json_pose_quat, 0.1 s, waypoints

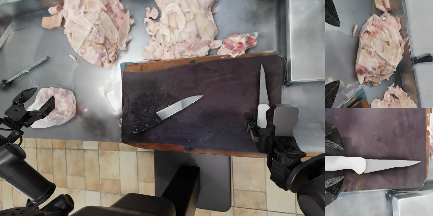R 250 -361 53, 37 0 -93, -2 -100 -1, 51. L 377 440 182, 75 -31 -59, -38 -93 1, 95. Camera 300 -219 750, -1 30 -95, -2 -95 -30
{"right": {"position": [0.250, -0.361, 0.053], "rotation": [0.000, -0.982, 0.012, -0.188], "gripper": 0.051}, "left": {"position": [0.377, 0.440, 0.182], "rotation": [0.090, 0.875, -0.169, 0.445], "gripper": 0.095}}

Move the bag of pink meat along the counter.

{"right": {"position": [0.252, -0.362, 0.073], "rotation": [-0.001, -0.982, 0.011, -0.190], "gripper": 0.052}}
